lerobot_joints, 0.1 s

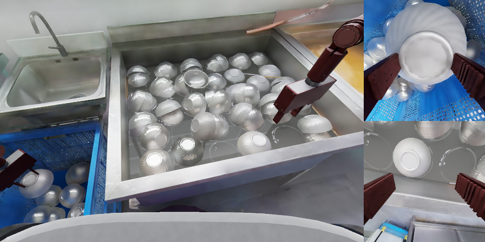R joints -130 -47 -65 108 -60 59 12, 460 -378 86, 0 0 -100, 40 -92 0, 76. L joints 69 28 -41 -73 -68 60 -68, 341 740 -260, -1 3 -100, 88 -47 -2, 63. Base. Camera 63 5 582, 60 0 -80, 0 -100 1
{"right_j1.pos": -129.9, "right_j2.pos": -47.2, "right_j3.pos": -65.3, "right_j4.pos": 107.8, "right_j5.pos": -60.2, "right_j6.pos": 58.8, "right_j7.pos": 12.4, "right_grip.pos": 82, "left_j1.pos": 69.5, "left_j2.pos": 28.0, "left_j3.pos": -40.9, "left_j4.pos": -72.6, "left_j5.pos": -67.9, "left_j6.pos": 60.0, "left_j7.pos": -67.8, "left_grip.pos": 69, "forward.pos": 0.0, "left.pos": 0.0, "turn_left.pos": 0.0}

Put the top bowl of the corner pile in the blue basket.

{"right_j1.pos": -129.9, "right_j2.pos": -47.2, "right_j3.pos": -65.3, "right_j4.pos": 107.9, "right_j5.pos": -60.2, "right_j6.pos": 58.8, "right_j7.pos": 12.4, "right_grip.pos": 82, "left_j1.pos": 79.8, "left_j2.pos": 31.1, "left_j3.pos": -40.5, "left_j4.pos": -72.0, "left_j5.pos": -61.5, "left_j6.pos": 49.6, "left_j7.pos": -68.0, "left_grip.pos": 54, "forward.pos": 0.0, "left.pos": 0.0, "turn_left.pos": 0.0}
